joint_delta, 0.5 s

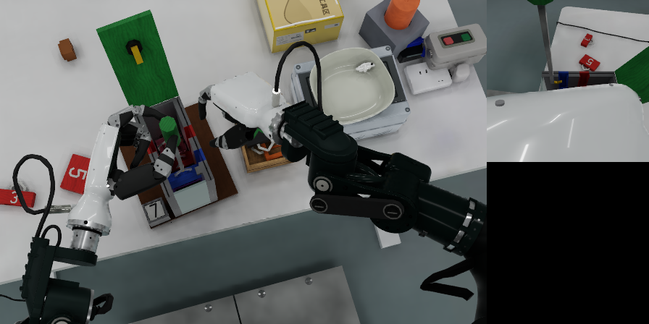R joints 52 -20 33 83 -84 12 -28, 474 -42 245, -7 78 -62, 99 12 4, 37, tips -27 121 160, -32 179 177, -33 125 126, -53 131 115, -72 137 105. L joints -29 19 -52 -111 72 22 30, 442 10 372, 19 -97 12, 98 20 6, 20, tips 29 121 194, 31 178 204, 39 130 153, 60 135 147, 81 139 140. Camera 155 -14 1118, 28 -7 -96, -25 -97 0

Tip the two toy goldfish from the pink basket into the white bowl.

R421541526412508403627517t500497501i501505500 L418470471682444422419480t500500500
